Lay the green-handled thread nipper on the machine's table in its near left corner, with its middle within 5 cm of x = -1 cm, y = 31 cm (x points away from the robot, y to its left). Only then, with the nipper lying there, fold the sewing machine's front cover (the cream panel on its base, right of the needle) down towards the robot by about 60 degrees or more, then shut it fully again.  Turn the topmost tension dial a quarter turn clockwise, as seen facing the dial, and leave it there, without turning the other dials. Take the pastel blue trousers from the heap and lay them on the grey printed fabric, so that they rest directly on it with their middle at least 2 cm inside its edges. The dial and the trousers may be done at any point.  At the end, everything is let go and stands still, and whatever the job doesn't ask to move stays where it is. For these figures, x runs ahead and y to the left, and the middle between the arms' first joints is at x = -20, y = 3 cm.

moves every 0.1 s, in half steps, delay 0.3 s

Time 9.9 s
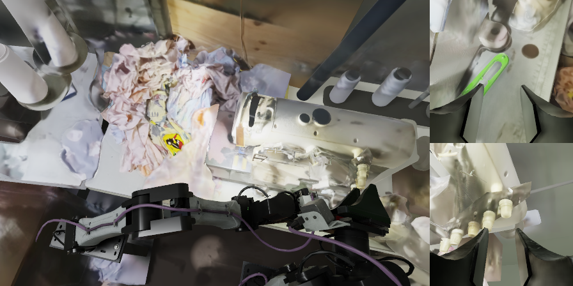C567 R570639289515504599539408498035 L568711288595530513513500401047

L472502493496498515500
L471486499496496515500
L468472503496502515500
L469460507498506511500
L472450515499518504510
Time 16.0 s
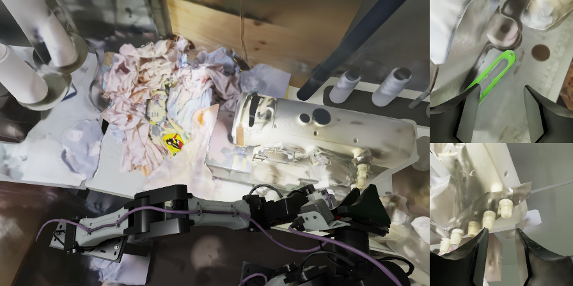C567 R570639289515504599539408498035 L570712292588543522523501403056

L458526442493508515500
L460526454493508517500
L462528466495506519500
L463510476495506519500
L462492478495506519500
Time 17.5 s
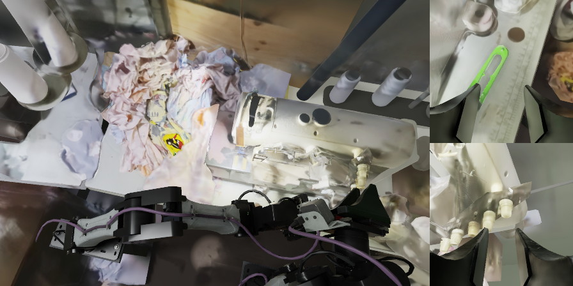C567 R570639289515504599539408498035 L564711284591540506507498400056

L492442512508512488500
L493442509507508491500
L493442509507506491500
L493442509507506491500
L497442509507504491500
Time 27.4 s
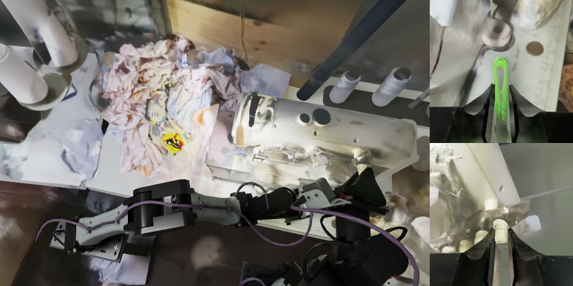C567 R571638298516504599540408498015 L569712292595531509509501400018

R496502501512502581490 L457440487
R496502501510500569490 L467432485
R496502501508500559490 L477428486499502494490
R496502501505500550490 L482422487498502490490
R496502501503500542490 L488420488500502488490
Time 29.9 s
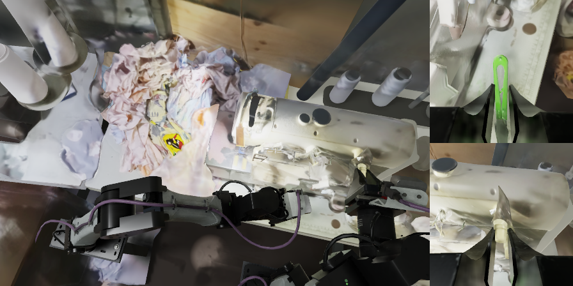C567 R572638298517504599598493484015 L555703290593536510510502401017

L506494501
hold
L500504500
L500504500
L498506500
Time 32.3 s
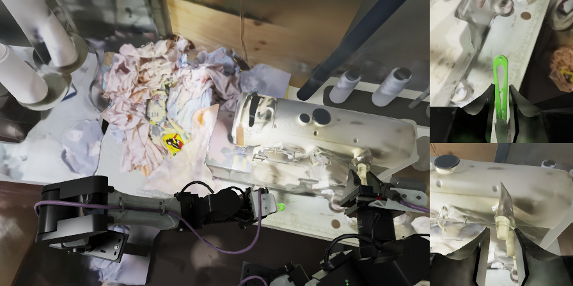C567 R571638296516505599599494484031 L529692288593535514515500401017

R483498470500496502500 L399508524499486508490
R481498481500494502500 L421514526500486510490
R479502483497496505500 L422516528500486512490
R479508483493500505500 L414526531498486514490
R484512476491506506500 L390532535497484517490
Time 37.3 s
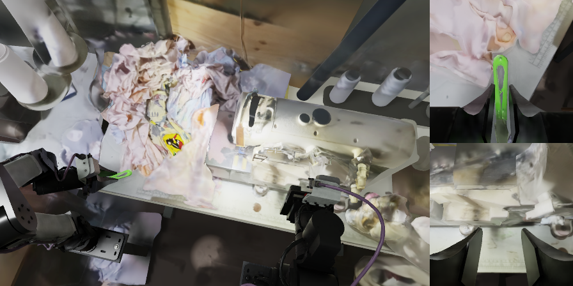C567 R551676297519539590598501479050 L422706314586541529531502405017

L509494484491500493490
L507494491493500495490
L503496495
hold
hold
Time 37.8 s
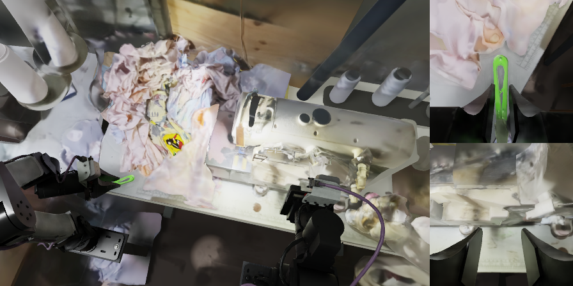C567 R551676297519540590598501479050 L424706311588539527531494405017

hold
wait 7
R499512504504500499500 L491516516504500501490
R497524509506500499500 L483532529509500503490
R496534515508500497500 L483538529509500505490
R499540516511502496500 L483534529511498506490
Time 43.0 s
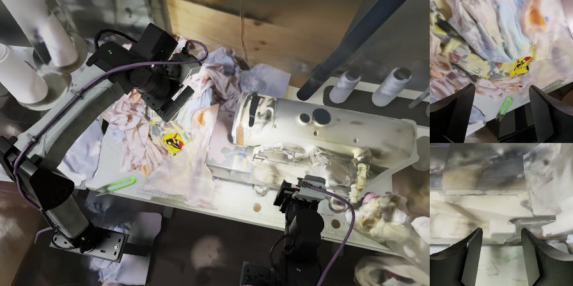C567 R551689306520528594598500479050 L464663351526592530567505426070

L513484528514490502500
L508486525514490500500
L508484525516492499500
L511484527516492499500
L511484527516492499500
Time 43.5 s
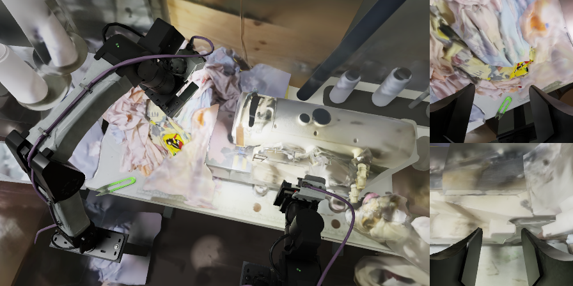C567 R551689306520528594598500479050 L465663352524593528568505427070

L513484526516494497500
L510490523512496498500
L509494519510496496500
L509496515506498497500
L508498509
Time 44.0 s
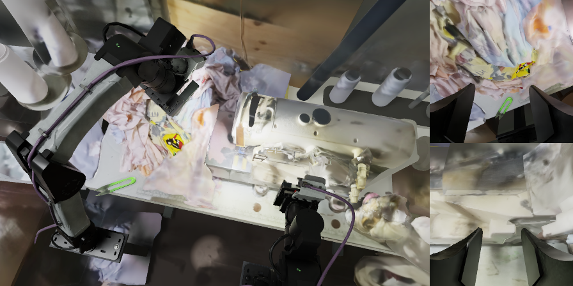C567 R551689306520528594598500479050 L466661354522592533570509429070

L505500503
hold
hold
hold
hold
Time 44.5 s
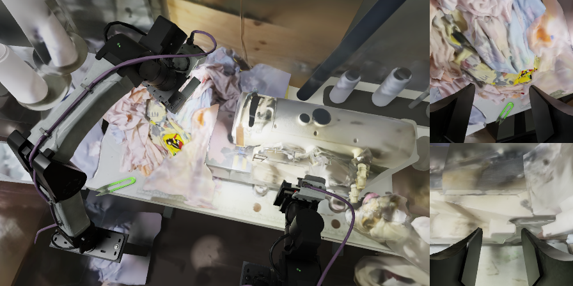C567 R551689306520528594598500479050 L467661356522591536571510430070

R502508502 L507524505
R504512501 L514544512
R503510504 L514546510
R503504508 L514554510
R502498512 L514550512
R502500514 L512550512
R500496512 L508540509
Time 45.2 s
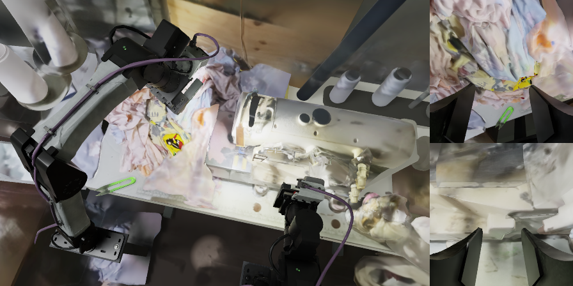C567 R551693305521530593597500478050 L469666358523590536571510430070

R500492514506496499500 L508534509
R499490516506496499500 L505532507
R497494517506496499500 L505534505
R496494515506496499500 L500532500
R496494515506496499500 L500532500
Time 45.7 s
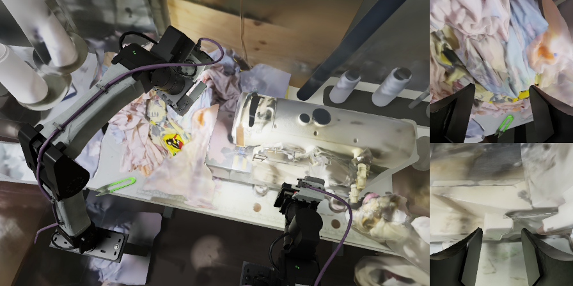C567 R552694306522530593597500477050 L471670360524590537571510430070

R496494515506496499500 L500530500
R496494515506496499500 L500532502
R496494515506496499500 L500534502
R496494515506496499500 L498530500
R496494515506496499500 L497526496
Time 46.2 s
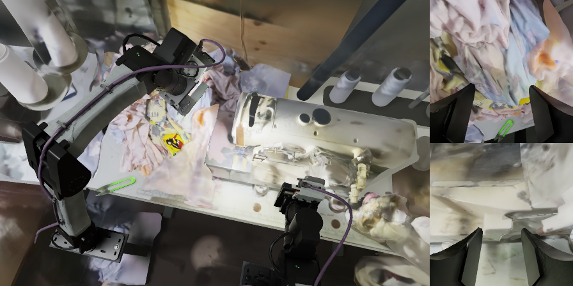C567 R552694306522530593597500477050 L472673361524590537571510430070

R496494515506496499500 L495520495
R496494515506496499500 L495520495
R496494515506496499500 L495520495
R496494515506496499500 L495520495
R496494515506496499500 L495516495
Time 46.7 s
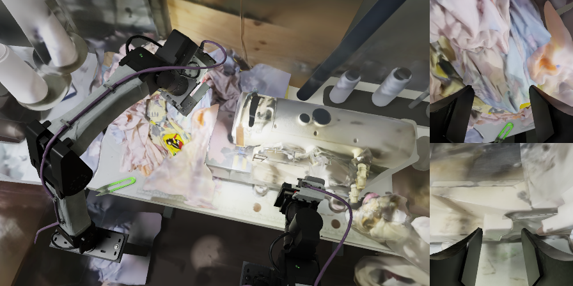C567 R552694306522530593597500477050 L472674362524590537571510430070

R496494515506496499500 L495512497
R496494515506496499500 L495510497
R496494515506496499500 L493508497
R496494515506496499500 L493508497
R496494515506496499500 L493508497
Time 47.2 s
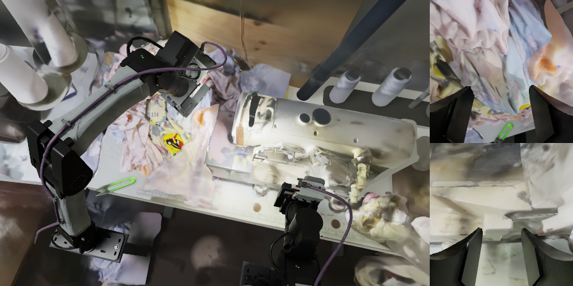C567 R552694306522530593597500477050 L472676361524590537571510430070

R496494515506496499500 L495506497
R496494515506496499500 L495506495
R496494515506496501500 L497504494
R496494515506496499500 L497504496
R496494515506496499500 L497504496
R496494515506496499500 L495502497
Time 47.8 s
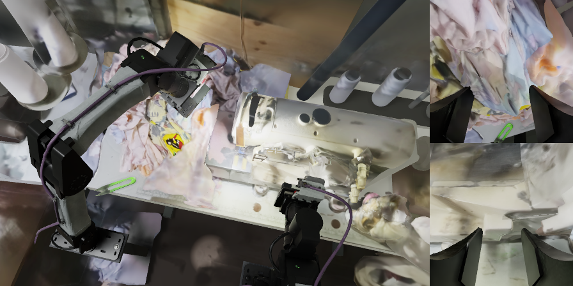C567 R552694306522530593597500477050 L472676361524590536571510430070

R496494515506496501500 L497502496
R496494515506496501500 L497502496
R496494515506496501500 L497502496
R496494515506496499500
R496494515506496499500
R496494515506496499500
R496494515506496501500
R496494515506496501500
R496494515506496501500
R496494515506496499500
R495498505502496500500
R493502493500496500500
R491488495502496500500
R492476499504496501500
R495474509506496501500
R497472519506496501500
R498476523506496499500
R496476525508496499500
R496472523512496498500
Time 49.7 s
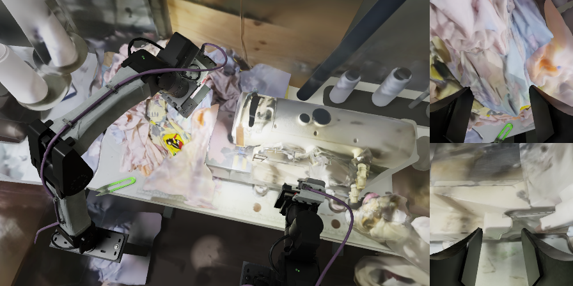C567 R552694305522531592597499477050 L472677361523590536571510430070

R497472521512496500500
R500500500500500500500
R500500500
hold
hold
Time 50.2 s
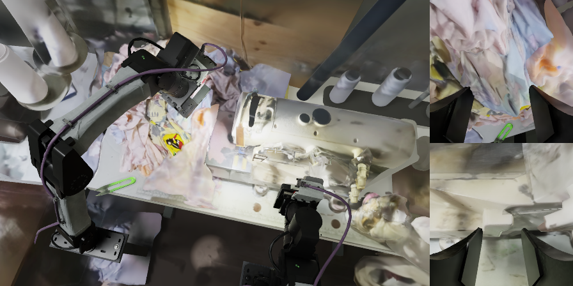C567 R552696305522533592597499477050 L472677361523590536571510430070

hold
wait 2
R495496497
R493492495498496502500
R493482497502496502500
R494474501504496501500
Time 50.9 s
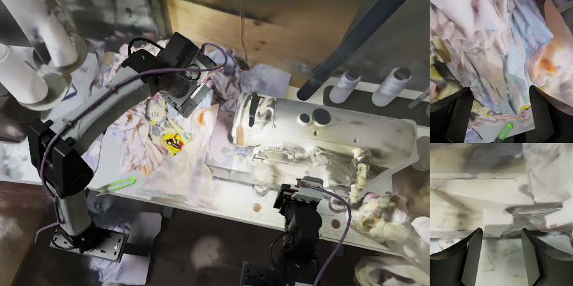C567 R552697305522534591597499477050 L472677361523590536570510430070

R493464507508496501500
R492458512510496500500
R491454518512496500500
R491452520514496500500
R494458521512496500500
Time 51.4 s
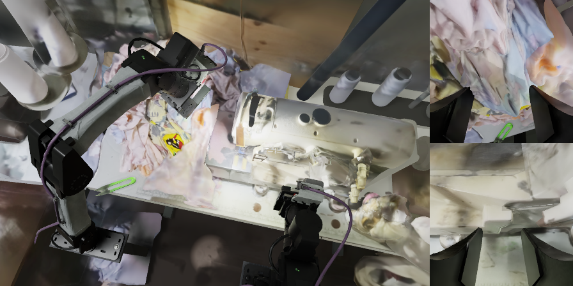C567 R552696304522533592597499477050 L472677361523590536570510430070

R496460521512498500500
R498462523510498500500
R498462523512498500500
R498460523512498500500
R497458521514498500500
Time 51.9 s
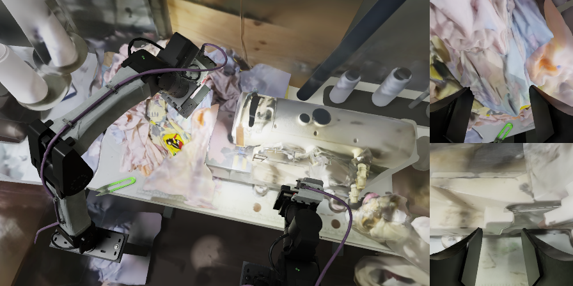C567 R551696304521534592598499478050 L472677361523590536570510430070

R497458519514498500500
R497458519512498500500
R497460519512498500500
R497460519512498500500
R497464517512498500500
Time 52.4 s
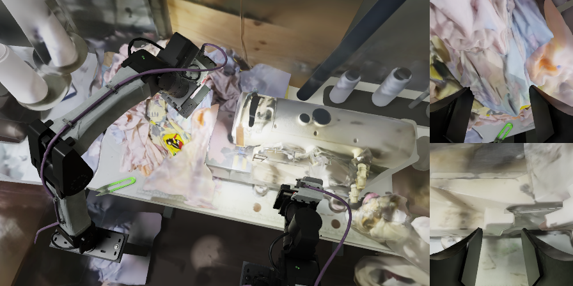C567 R551696305521534592598499478050 L472677361523590536570510430070

R496476511508498499500
R497488505
hold
hold
hold
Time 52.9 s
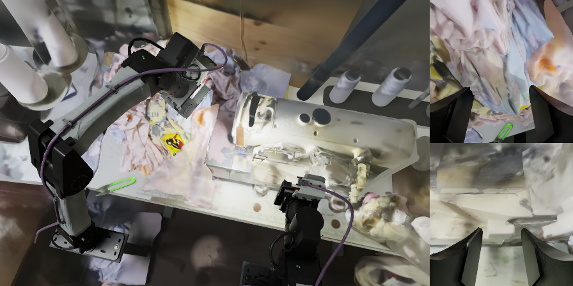C567 R551691307520528594598500479050 L472677361523590536570510430070

hold
R500502502
R501502504502500500500
R503504504
R503504504
R503510504
R500518502
R498524498496500501500
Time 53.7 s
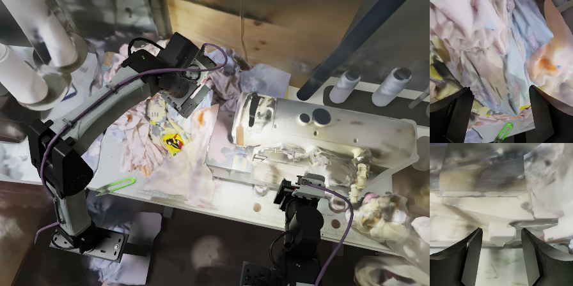C567 R551690308520527594598500479050 L472677361523590536570510430070

R499530494
R499528494
R501528494
R501524494
R501522494
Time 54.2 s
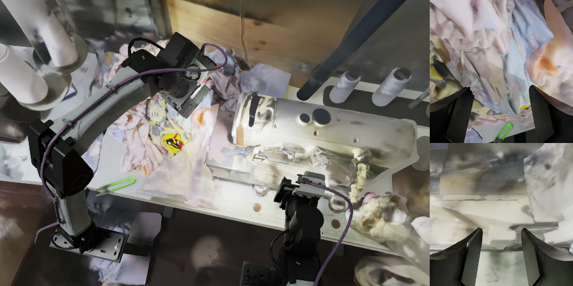C567 R551690309521527594598500479050 L472677361523590536570510430070

R501522494
R501522494
R501520494
R501516496
R502510498
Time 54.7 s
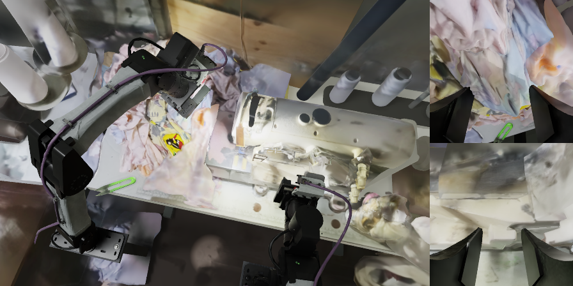C567 R551691308521527594598500479050 L472677361523590536570510430070

R500506498
R500504498
R500504498
R502504498
R500504498
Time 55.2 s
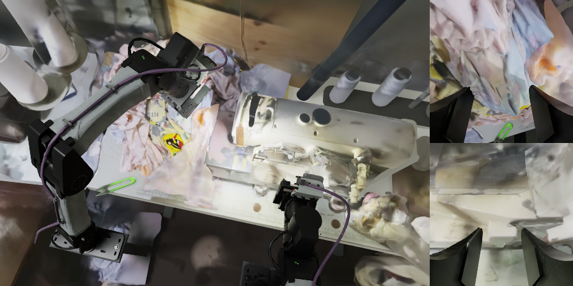C567 R551693308521528594598500479050 L472677361523590536570510430070

R500504498
hold
R500504498
R500504498
R500504498
R502504498498500500489 L500500500500500500460
R500504498498500500489 L500500500500500500460
R500504498498500500493 L502500500500500500460
R498504498 L502500500500500500460
R498504498 L503510504500502500460
R498504498 L507518505498504500470
R498504498 L507516505500506500474
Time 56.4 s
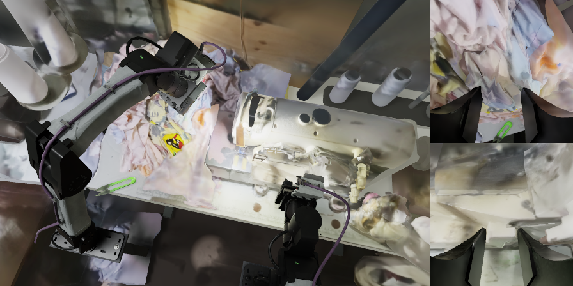C567 R551693308521527594598500478041 L471674361522590537572510432031

R500504498 L506514511502504502482
R500504498 L506514511504504501484
R500504498 L506514511504502501484
R498504498 L506514511504502501485
R498506498 L504514513
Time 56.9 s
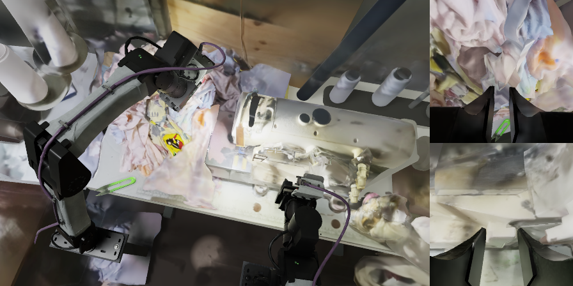C567 R551693308521527594598500478041 L471675360523591535571508430017

R498508498 L504514513
R500508498498498500488 L504512513
R500508498498498500488 L504512511
R496508499496498501491 L504512513
R494508499496496501493 L504512513
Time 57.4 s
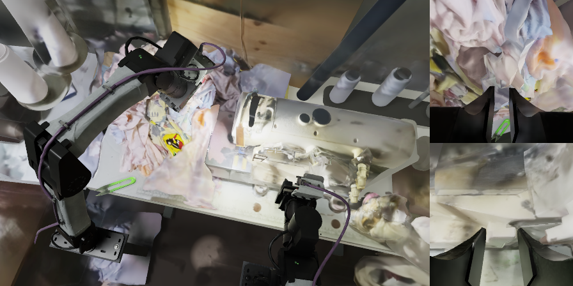C567 R552693308522527594597500477038 L472675359524591535571508430017

R494508499496496501493 L504512513
R496508499496498501492 L504512513
R494508499 L502492512504500499490
R496508499 L500472510506498497490
R494508489 L497452509508498497490
R493508481494498501490 L493434507507496495490
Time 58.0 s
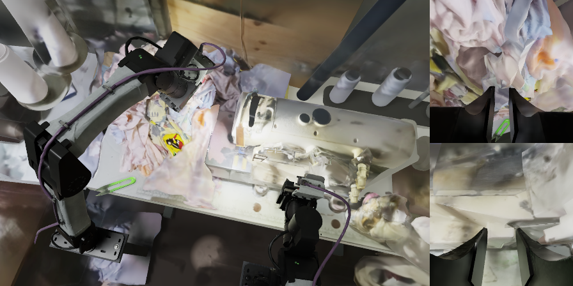C567 R552693308522527594597500477037 L472675359524591535571508430016

R491508473494498501490 L487412504513492492490
R490514467490498502490 L480396503518488487490
R490520465488498502490 L474382500523482482490
R490518467490498502490 L467362496530478477490
R492516475492500501490 L470364501532480476490
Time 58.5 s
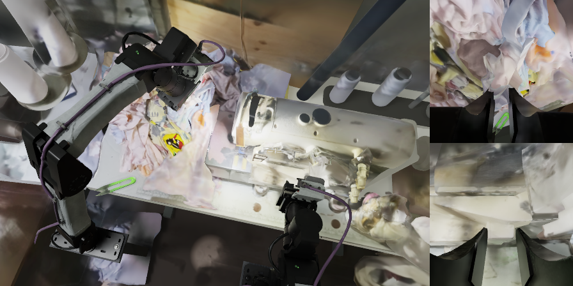C567 R551692306521527594598500478037 L471671357523592532571507430015

R492520477490500504490 L465354498536478475490
R492522475490500504504 L471358499538476471490
R492518479492500503500 L485380505534480474490
R492522477492500503490 L492400512530484477490
R492528477490500504504 L499420516527488479490
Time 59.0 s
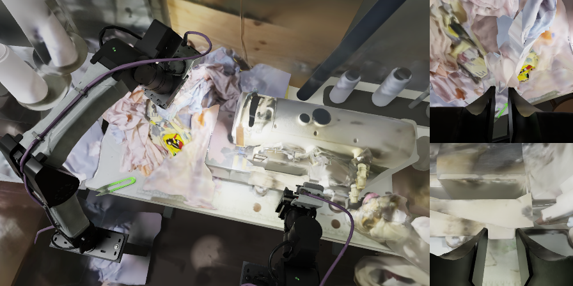C567 R550693301521529593598499478036 L464658353523589539577508437015

R493524481492500503500 L504430522525490479490
R493522485492500503500 L506430521525492479490
R494514491492500503514 L506428521525492479490
R495506493494500503505 L508432521525494481490
R497500496496500503511 L512440522524496484490
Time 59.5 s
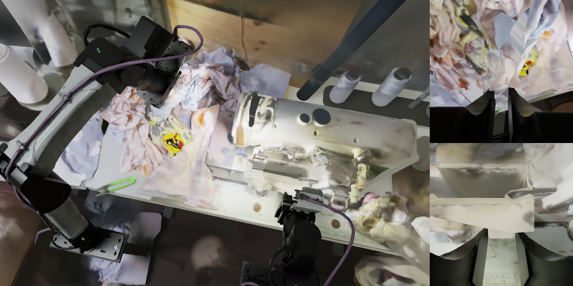C567 R550694299521530593598499479035 L462655352523588541579508440014

R503478508506504501505 L514460522518498487490
R506468513512506500506 L513482518511500492490
R509460515516506499500 L510498510
R511456516520506499500 L505504505
R511454516520506497500 L503506504
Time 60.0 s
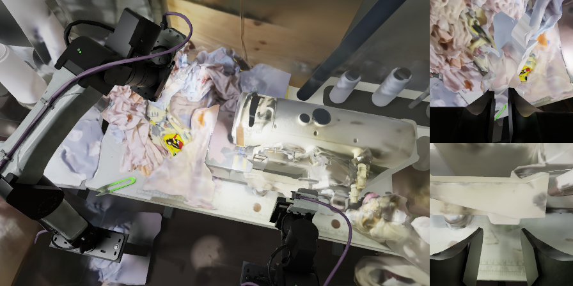C567 R548701296517541589598499481049 L462646354528581551582508443014

R508448497506506499500 L502506500
R504442477494508501500 L500508500
R504434475489504494500 L500508498
R502450475481500485500 L500508498
R503478481477494472500 L500508498
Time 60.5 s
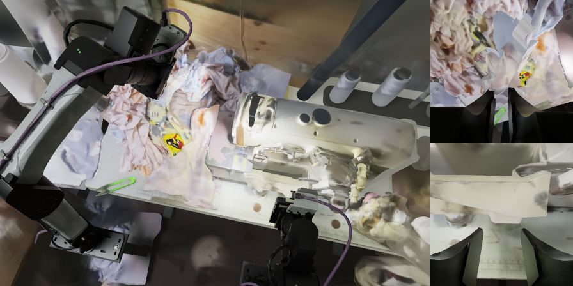C567 R548697296517541590598500481049 L463646354529580553582508443014

R506490487475490462500 L500508500
R509488492480486453505 L500508500
R511482496483484450505 L500508498
R512476498485484448500 L500506498
R514474500485484446500 L500506498
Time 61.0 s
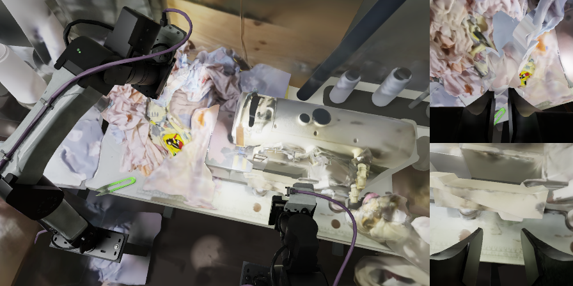C567 R544690293514548586599487492051 L463646354529580553582508443014

R513474502485482446500 L500506498
R514476502485482446500 L500506500
R515478504487482445505 L500506498
R513478504487482445505 L500506498
R511478504487480445505 L500506500
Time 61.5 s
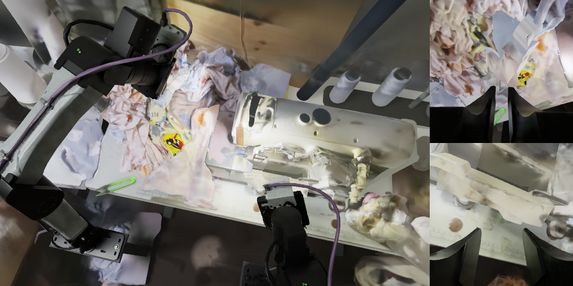C567 R541687294512554583590459513054 L463646354529580553582508443014

R509478507487480445500 L500506500
R508480509487478447506 L500504500
R506482511487476449500 L500504500
R506484511487474449507 L500504500
R504484513489472449500 L500504500
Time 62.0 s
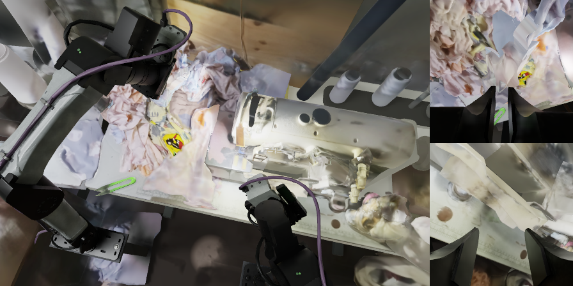C567 R538686295513559580572439533062 L463646354529580552582508443014

R503486516489472449506
R503486518490472451500
R505482515496480462500
R505480517496482464505
R501480520498480464505
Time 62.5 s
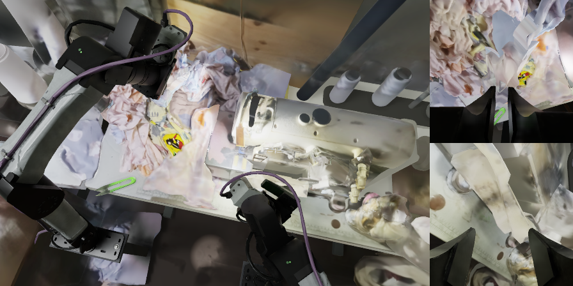C567 R537687297512564576549429551071 L463646355529580552582508443014

R501482518499482468500
R499484520498480466505
R497482521498478464500
R499482520499482468500
R503480518502488475500
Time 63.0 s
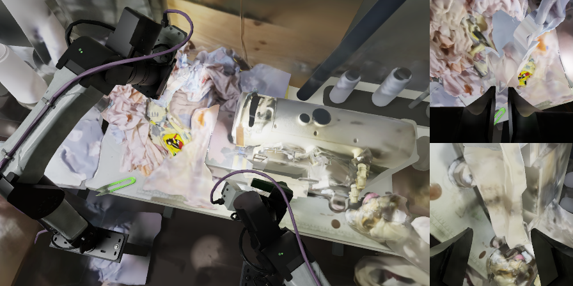C567 R536688298513566574529427561077 L463647355529580552582508443014

R505474515506494485500
R506474513508498488500
R506476513509500492500
R506478511507502493500
R506480509507502495500
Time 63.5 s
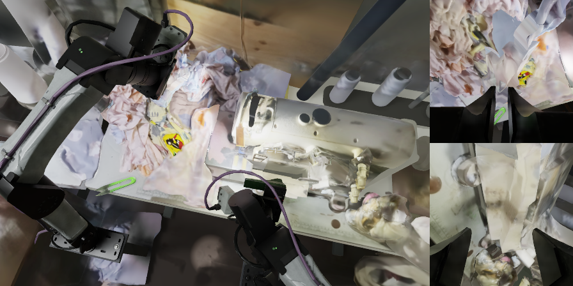C567 R535689299514569571515427567079 L463647354529581552582508443014

R503486508505502495500
R503494504
hold
hold
hold
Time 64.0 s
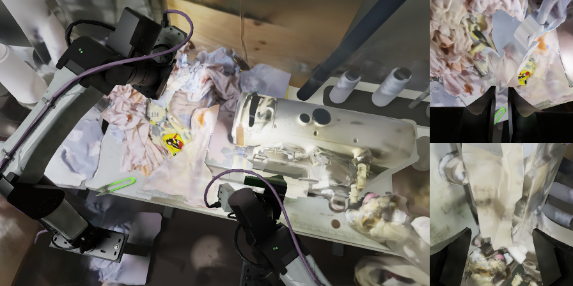C567 R535686301516565574513424564079 L463647354529581552582508443014

hold
R499506508501500504500 L472500489500496500490
R499510516 L444498479502492498490
R498514523503498506500 L422496469501488496490
R498522523 L413472466509488490490
R497528521499496504500 L419458467516490487490
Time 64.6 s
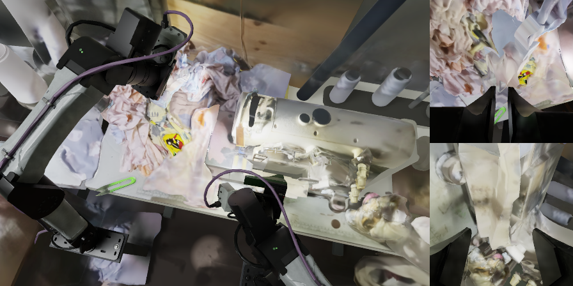C567 R535685302517564575513423562079 L458651353524584549583508445014

R499538516494496503500 L426464468516492485490
R500542512492496503500 L427476478512492488490
R502544510492494501500 L429484486512492488490
R502544510492494501500 L429488490512494488490
R501540504492494501500 L430494494509494490490
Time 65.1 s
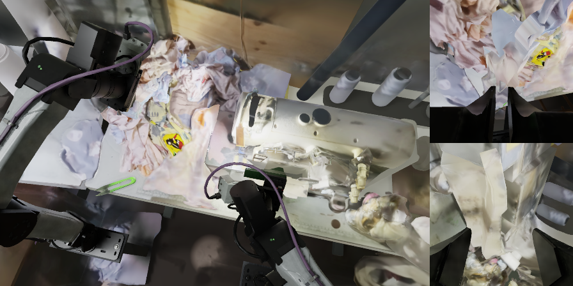C567 R536687307518562576514422561079 L438649346520583553589507454014

R500534498490496504500 L429494500507492491490
R499530492492496503500 L432496506503492491490
R499536482490496502489 L433506510501492494490
R499542472492498501489 L433510510499492494490
R500546465492498501492 L435518511497494494490
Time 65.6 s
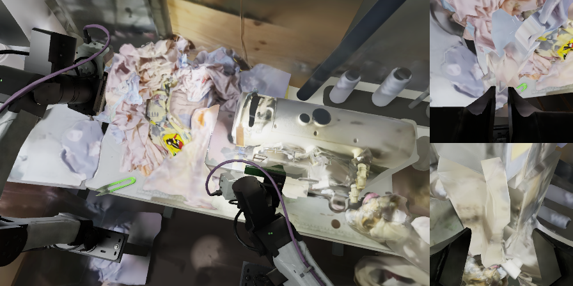C567 R537689309518563576513422561078 L420651346516583553594505465014

R499546462494500501488 L435524513495492495490
R501538461496502503488 L438534517493492495490
R503536461496504503493 L440540518493492497490
R507540456496506501495 L447548519
R507548448494506501495 L451554523
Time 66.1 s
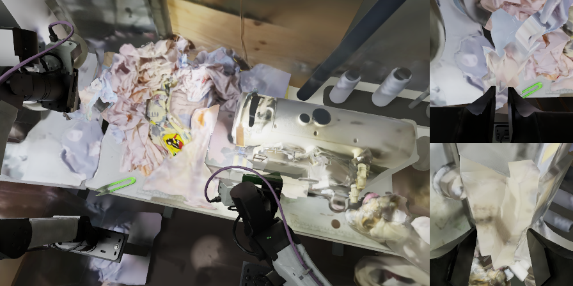C567 R535693305516564575510423563058 L405655348511585552597503475014

R508556440490506500494 L458562526505506495490
R507562434486504500500 L464564528510508496490
R512560441484504501500 L480542528511510496490
R514564439482504501500 L496516525512510498490
R513568437482504501500 L504494526514508498490
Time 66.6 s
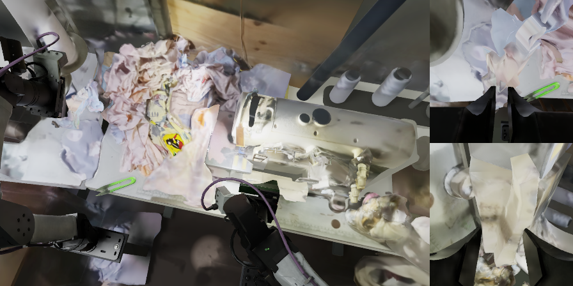C567 R533694301516560579511420559052 L393668349509588546598501480014

R515566443482504499500 L508492521511506496490
R516560453480504499500 L507494517510504496490
R520552464480504499500 L508494513508504497490
R521550468481502497500 L506496511506502497490
R521548468481502495500 L505498505
